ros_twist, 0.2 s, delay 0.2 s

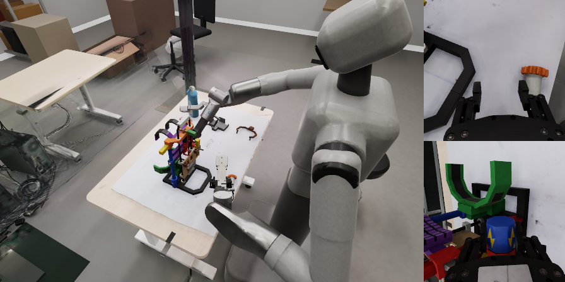R 521 -24 104, 27 68 -68, 1 -71 -71, 32. L 321 67 58, 36 -75 -55, -90 -43 1, 46. Camera 95 614 844, 32 -65 -69, -90 -44 0

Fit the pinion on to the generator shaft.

right_twist: {linear: {x: 0.000, y: 0.000, z: 0.000}, angular: {x: 0.00, y: 0.00, z: 0.00}}
right_gripper: {position: 0.022}
left_twist: {linear: {x: -0.052, y: 0.002, z: -0.009}, angular: {x: -0.08, y: -0.05, z: -0.18}}
left_gripper: {position: 0.046}
